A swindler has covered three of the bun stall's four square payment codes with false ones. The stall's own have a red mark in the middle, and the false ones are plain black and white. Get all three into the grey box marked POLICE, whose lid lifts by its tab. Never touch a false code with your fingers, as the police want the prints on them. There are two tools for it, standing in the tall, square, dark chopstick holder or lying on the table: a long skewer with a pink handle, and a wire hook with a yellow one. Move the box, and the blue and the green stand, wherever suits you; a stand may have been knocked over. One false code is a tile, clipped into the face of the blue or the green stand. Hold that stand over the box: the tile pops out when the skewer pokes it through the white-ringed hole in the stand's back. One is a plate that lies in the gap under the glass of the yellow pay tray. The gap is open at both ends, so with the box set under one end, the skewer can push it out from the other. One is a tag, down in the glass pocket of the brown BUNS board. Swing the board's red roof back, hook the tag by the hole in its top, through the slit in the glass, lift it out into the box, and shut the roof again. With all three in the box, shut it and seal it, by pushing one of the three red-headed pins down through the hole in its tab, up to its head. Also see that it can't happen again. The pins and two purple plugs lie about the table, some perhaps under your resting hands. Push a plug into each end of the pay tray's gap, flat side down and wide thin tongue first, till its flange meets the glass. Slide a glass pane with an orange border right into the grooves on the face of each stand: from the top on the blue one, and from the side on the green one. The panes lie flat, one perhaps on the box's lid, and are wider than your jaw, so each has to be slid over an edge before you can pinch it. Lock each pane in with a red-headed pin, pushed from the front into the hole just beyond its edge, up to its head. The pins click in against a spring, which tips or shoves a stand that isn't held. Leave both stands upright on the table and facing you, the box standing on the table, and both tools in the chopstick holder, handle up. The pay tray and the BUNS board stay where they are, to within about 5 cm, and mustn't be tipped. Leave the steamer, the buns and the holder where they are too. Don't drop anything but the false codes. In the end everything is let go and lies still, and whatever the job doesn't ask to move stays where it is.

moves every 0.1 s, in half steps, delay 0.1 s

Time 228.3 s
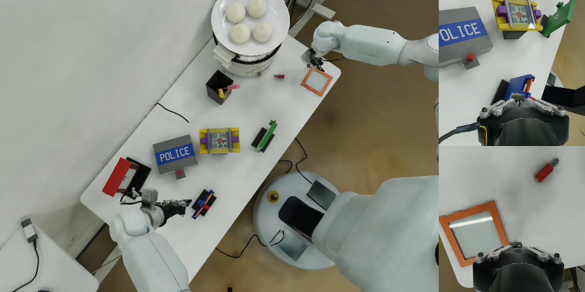C581 R605794390509599507439500579000e662676338 L474750239546586522588457482000e494633175

R507496495
R511498489
R518500476
R524502464
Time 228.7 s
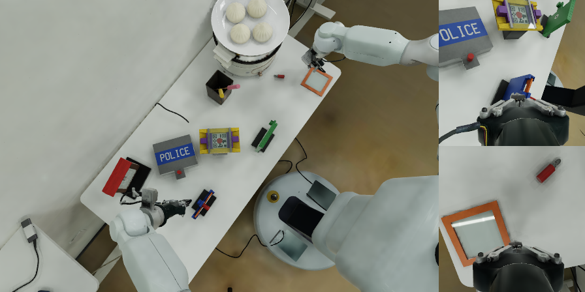C581 R606794389509599508439499579000e664676338 L474750239546586522588457482000e494633175

R524502458
R526502456
R526502456
R526502456
